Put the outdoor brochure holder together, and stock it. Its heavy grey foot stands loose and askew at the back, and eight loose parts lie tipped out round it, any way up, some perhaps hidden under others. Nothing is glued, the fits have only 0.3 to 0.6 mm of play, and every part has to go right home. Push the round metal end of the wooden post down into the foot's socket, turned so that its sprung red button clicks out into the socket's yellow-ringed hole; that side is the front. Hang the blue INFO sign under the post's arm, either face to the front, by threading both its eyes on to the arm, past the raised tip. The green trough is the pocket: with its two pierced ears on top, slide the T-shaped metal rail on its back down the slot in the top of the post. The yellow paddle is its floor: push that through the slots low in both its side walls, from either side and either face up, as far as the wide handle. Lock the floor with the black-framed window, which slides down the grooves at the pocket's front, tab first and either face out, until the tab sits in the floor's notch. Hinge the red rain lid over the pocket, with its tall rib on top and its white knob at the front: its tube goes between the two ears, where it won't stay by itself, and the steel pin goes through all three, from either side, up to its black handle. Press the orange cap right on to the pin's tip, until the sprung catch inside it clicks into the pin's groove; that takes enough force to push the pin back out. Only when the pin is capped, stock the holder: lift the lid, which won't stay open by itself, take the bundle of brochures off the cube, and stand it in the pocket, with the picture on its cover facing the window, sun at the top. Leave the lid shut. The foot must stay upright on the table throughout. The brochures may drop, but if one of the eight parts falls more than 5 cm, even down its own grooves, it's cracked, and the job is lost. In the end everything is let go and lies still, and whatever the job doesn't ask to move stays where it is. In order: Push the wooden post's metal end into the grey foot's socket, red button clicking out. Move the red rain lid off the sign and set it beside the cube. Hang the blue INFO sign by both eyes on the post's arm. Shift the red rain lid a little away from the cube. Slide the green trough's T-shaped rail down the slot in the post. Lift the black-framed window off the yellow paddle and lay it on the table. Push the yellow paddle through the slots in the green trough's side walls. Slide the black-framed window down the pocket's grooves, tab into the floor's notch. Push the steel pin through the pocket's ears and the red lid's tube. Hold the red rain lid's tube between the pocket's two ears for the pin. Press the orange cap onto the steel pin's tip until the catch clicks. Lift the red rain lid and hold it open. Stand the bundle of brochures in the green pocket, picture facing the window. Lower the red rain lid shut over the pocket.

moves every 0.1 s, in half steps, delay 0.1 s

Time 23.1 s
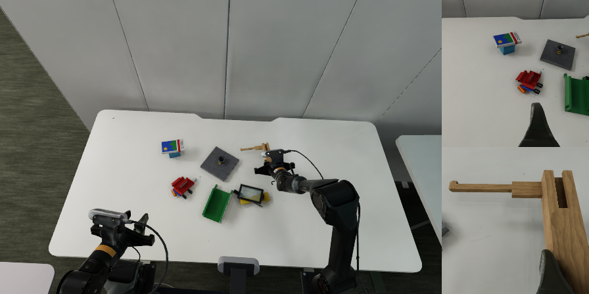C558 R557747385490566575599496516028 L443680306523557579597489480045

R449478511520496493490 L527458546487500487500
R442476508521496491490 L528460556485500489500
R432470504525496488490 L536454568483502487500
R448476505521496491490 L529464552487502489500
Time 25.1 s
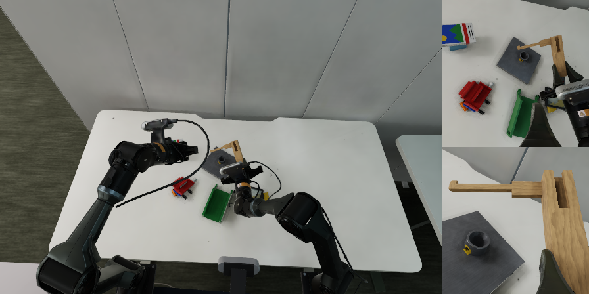C558 R525731377499535594591461515028 L472672350536578551593464491045

R496500504 L547522543490498493500
R496500502 L553526547490498493500
L562534554488498493500
L547526541490498495500
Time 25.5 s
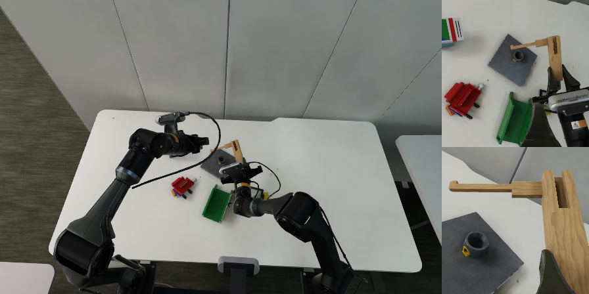C558 R525731377500533594591460514028 L480678359537582545592461495045

L546530537490498495500
L551534539490498495500
L559544544488498495500
L548534533492498495500
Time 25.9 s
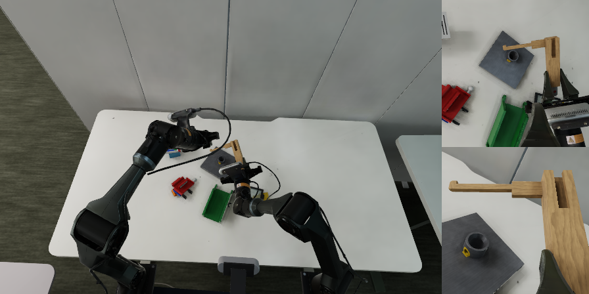C558 R524731377500533594591460514028 L488685366537584539592460498045

L548536529492496495500
L552540531490496495500
L558550536488496495500
L544540527492498497500
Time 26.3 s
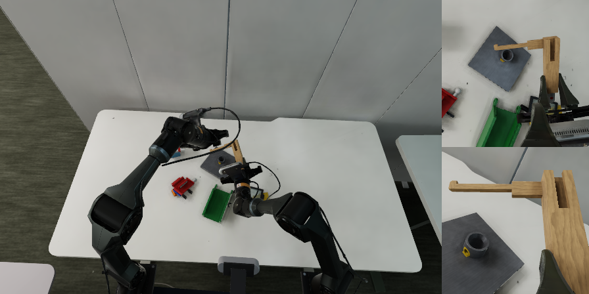C558 R524731377500533594591460514028 L495692371537586535591460502045

L544542523492498497500
L550546525492498497500
L558556528490496495500
L545544519492496497500
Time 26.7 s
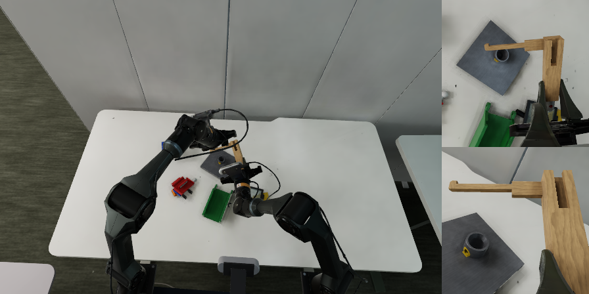C558 R524731377500533594591460514028 L502701375537588530592460505045

L543546515492496497500
L541544515492496497500
L541544515492498497500
L537542512492498497500
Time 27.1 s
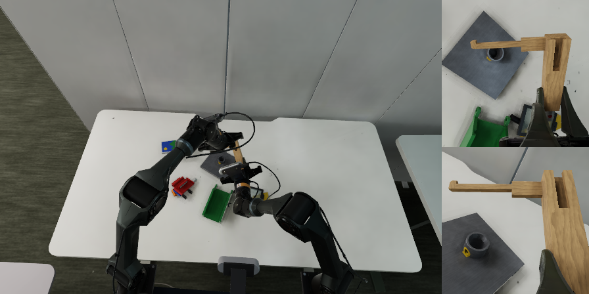C558 R524731377500533594591460514028 L508710377536590526591461509045

L531530508494498496500
L526524506496498496500
L522518505
L520514505498498496500
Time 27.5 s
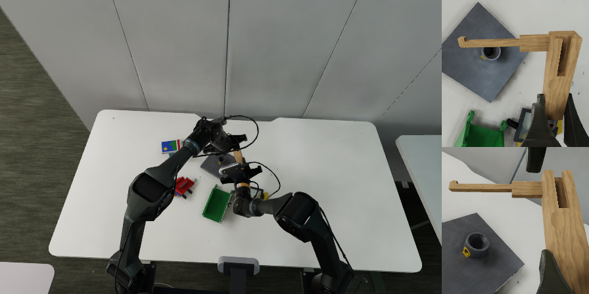C558 R524731377500533594591460514028 L512717378536591523591461511045

L520512505
L518512505498498496500
L518512503
L518512503498498498500
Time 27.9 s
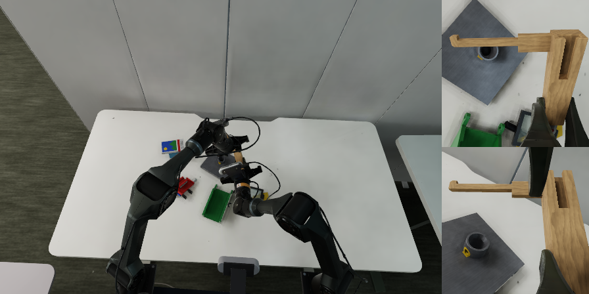C558 R524731377500533594591460514028 L514719379536591522591461512045

L516506503
L512502503
L506500502
L504498502
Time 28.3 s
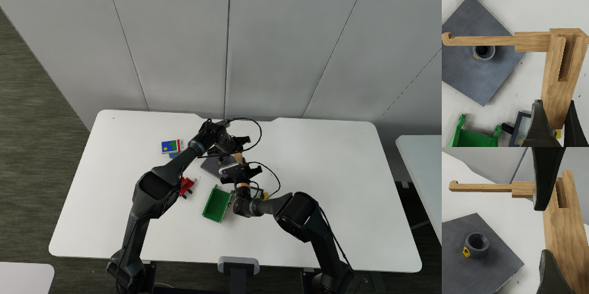C558 R524731377500533594591460514028 L515721379536591522591461513045

L504498502
L504498502
hold
hold
